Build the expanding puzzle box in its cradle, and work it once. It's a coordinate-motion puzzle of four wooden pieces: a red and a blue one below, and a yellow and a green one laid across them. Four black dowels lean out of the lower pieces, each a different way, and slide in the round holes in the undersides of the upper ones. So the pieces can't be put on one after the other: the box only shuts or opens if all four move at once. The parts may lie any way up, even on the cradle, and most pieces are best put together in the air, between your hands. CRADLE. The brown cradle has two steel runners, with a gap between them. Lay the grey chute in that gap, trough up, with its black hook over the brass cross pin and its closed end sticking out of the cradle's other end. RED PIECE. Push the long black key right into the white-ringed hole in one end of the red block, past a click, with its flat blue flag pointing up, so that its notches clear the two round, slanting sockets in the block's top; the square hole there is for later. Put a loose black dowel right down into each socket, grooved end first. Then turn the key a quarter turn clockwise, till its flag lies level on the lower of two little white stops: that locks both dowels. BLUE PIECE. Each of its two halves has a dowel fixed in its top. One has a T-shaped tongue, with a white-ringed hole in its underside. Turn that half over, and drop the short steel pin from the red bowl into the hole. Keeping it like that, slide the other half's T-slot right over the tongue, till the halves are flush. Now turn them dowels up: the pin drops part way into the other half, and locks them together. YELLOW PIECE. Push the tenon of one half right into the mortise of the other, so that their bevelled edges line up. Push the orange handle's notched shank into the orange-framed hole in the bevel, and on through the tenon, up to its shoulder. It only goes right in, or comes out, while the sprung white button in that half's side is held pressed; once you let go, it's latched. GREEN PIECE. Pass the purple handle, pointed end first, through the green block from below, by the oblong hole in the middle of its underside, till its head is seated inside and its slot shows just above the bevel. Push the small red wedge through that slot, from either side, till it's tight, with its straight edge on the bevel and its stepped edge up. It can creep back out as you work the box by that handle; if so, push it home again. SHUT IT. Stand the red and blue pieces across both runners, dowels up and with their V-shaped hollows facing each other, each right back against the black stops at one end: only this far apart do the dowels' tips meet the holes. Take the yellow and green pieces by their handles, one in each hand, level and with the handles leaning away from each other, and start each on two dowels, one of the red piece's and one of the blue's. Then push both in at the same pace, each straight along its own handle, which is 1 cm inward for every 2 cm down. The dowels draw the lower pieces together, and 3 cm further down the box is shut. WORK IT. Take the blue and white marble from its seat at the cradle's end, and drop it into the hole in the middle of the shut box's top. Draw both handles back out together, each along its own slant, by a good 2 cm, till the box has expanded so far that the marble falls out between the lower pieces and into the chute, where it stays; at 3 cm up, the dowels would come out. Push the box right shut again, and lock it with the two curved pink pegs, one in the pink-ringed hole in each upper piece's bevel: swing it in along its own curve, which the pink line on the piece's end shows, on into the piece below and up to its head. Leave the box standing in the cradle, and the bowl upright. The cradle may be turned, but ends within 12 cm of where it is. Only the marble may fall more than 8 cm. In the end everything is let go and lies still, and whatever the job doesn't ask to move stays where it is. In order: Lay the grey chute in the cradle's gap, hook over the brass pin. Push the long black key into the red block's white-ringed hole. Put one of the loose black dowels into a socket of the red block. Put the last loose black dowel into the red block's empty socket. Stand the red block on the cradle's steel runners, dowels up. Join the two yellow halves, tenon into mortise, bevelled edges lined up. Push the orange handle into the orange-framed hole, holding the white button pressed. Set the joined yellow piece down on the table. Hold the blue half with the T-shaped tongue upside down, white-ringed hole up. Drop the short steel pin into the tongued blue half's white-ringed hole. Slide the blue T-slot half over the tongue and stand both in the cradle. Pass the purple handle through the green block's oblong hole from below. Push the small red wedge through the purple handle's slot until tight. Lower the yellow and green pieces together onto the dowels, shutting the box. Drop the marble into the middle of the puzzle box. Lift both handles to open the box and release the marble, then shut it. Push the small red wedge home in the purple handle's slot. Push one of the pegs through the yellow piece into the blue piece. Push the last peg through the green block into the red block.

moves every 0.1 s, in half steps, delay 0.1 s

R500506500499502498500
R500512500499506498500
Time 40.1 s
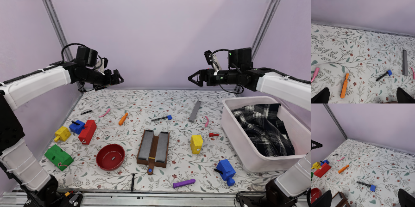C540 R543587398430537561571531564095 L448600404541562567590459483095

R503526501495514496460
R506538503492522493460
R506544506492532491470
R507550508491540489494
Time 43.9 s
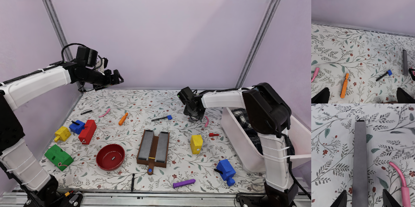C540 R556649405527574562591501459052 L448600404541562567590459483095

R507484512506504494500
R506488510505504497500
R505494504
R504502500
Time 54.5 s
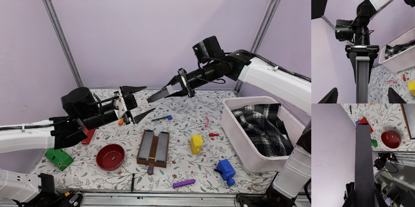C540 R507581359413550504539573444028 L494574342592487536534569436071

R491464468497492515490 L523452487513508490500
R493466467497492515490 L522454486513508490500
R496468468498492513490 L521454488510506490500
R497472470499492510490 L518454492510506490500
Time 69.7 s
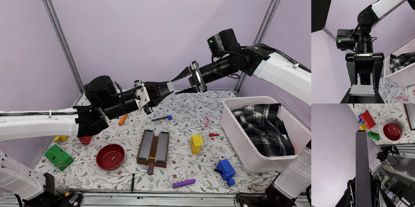C540 R515573357410544501535573442042 L510564344593481530534573441029

R509482483500496504500
R508486486
R508486486
R508486486
R508486486
R508486486
R508484486
R508484486
R508486486
R508484486
R508484486
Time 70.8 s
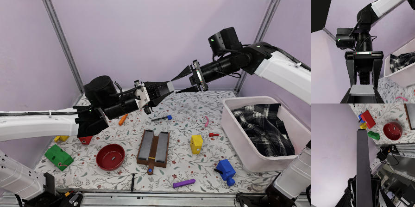C540 R515572356410544501535574442042 L510564344593481530534573441029

R508484486
R508484486
R508484486
R508484486
R508484486
R508484486
R508486489
R506488490
R503494494
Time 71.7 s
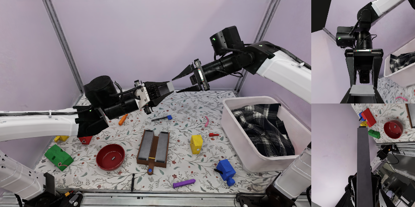C540 R515571355410543501535574443042 L510564344593481530534573441029

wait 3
L494498510500498500490
L487494518500496500490
L473488533500490500490
L460480548500486500490
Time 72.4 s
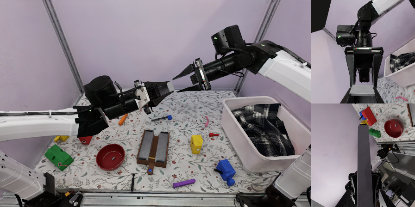C540 R516570355409542500534575443042 L510564344593481530534573441029

L445470561500480500490
L433458565502478499490
L435452552503480496490
L434450553503480496490
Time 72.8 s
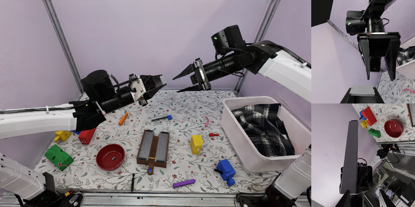C540 R516570355409542500534575443042 L504564353591482538538573444029

L434456555502480499490
L433460560500480500490
L429462562500478500490
L432460559500480500490
